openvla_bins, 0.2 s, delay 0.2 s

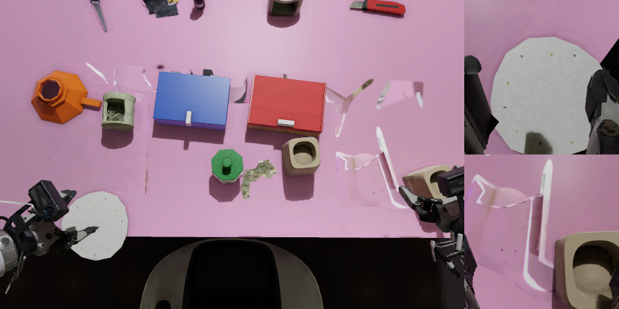R 387 49 802, -26 -65 71, 95 -31 6, 105. L -305 120 817, 59 -29 76, 61 77 -18, 69. Camera 925, 0 -17 -98

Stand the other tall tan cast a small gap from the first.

138 131 129 129 127 126 225 128 128 128 128 128 128 149
